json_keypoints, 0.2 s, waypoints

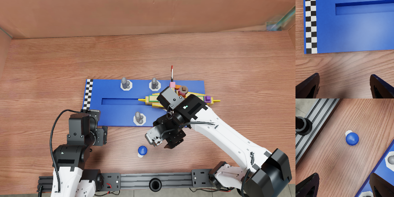R 149 -23 168, -27 39 -88, 84 54 -2, 65. L 201 235 139, 49 -3 -87, -12 -99 -3, 67. Camera 32 32 909, 36 -1 -93, -4 -100 0
{"right": {"points": [181.0, -69.3, 273.6, 113.0, -45.8, 168.6, 185.0, -0.1, 166.8]}, "left": {"points": [142.7, 238.5, 243.4, 195.8, 191.5, 137.3, 206.0, 277.7, 139.8]}}

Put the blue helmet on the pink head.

{"right": {"points": [181.2, -38.3, 252.7, 108.1, -25.7, 149.0, 170.4, 33.7, 148.0]}, "left": {"points": [142.7, 237.5, 243.5, 194.5, 187.6, 137.9, 207.0, 274.5, 139.5]}}
